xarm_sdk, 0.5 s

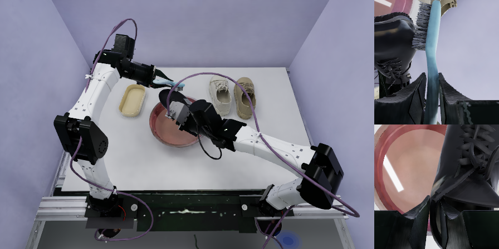R 291 13 176, 58 59 -56, 82 -44 37, 11. L 407 80 278, 25 -74 -63, 70 -31 65, 17. Camera -111 12 849, 50 0 -86, 0 -100 0
right.set_servo_cartesian([291.4, 13.5, 175.6, 146.2, -47.6, 87.9])
right.set_gripper_position(110)
left.set_servo_cartesian([407.0, 80.5, 277.8, 134.1, 25.8, 41.5])
left.set_gripper_position(163)

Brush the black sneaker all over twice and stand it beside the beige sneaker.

right.set_servo_cartesian([299.0, 8.8, 181.5, 136.9, -41.1, 99.2])
right.set_gripper_position(0)
left.set_servo_cartesian([351.3, 19.3, 272.8, 132.5, 18.4, 25.2])
left.set_gripper_position(0)
